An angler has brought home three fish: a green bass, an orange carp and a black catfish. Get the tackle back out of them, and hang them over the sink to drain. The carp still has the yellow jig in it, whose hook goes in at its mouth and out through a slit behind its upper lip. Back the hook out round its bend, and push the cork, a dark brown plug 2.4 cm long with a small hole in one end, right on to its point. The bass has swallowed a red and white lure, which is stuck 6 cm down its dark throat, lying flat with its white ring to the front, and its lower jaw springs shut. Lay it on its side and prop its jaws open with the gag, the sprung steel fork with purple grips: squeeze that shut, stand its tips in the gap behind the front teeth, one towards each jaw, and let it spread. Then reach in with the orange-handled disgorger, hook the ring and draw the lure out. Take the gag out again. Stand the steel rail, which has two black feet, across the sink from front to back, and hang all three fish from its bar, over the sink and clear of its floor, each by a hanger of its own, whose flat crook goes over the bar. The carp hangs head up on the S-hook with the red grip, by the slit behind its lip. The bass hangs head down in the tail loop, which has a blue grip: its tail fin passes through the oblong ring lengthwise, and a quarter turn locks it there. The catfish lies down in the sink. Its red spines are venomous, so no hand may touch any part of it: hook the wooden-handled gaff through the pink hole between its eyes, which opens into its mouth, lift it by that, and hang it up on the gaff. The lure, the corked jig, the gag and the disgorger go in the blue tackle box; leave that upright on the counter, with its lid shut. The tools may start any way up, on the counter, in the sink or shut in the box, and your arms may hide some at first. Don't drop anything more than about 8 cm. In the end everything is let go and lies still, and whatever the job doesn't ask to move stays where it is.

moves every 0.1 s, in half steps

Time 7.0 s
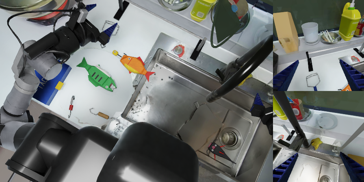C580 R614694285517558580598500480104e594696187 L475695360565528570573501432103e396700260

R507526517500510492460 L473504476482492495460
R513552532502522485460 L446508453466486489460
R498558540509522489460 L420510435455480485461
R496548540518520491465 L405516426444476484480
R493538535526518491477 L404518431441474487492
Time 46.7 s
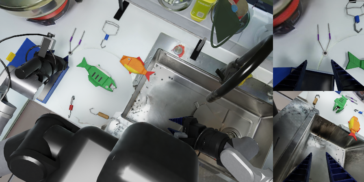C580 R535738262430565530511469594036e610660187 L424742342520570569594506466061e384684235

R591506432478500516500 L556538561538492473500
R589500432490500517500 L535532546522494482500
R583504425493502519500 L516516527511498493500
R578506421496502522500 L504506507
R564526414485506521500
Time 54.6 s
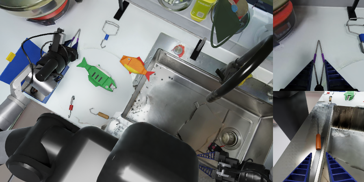C580 R560747229415549519522500598036e607658174 L432752358528556578594500467029e385689248

L500502500500500500471
L500502500500500500471
L500502500500500500471
L501502498
hold
hold
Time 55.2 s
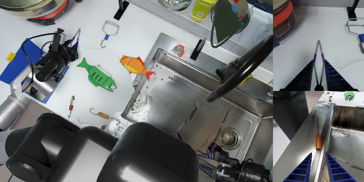C580 R560747229415549519522500598036e607658174 L432752358528555579594500467029e385688248

hold
L503466495496498499490
L504430493493496496490
L520418476479484483490
L537434453459472472490
L555440442452472469490
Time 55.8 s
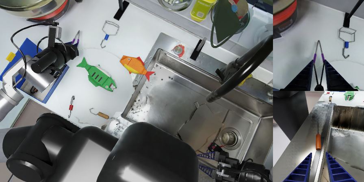C580 R560747229415549519522500598036e607658174 L437739349526570567597479485029e381680252

L558444441451474472490
L569446440448474477490
L572448439445474482490
L578452437446476484490
L578460437444476486490
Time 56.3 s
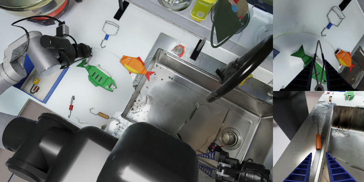C580 R560747229415549519522500598036e607658174 L456728330529591529589463527029e383672273

L572472437441474489490
L565476441442472491490
L555486442442472491490
L549494443444472491490
L539504444443468489490
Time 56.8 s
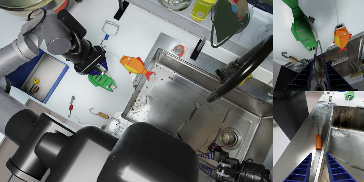C580 R560747229415549519522500598036e607658174 L471725312536592485573482566029e391670289

L533508445441468487490
L522520459454474492490
L514530474467480494490
L506520486482490496490
L501506498
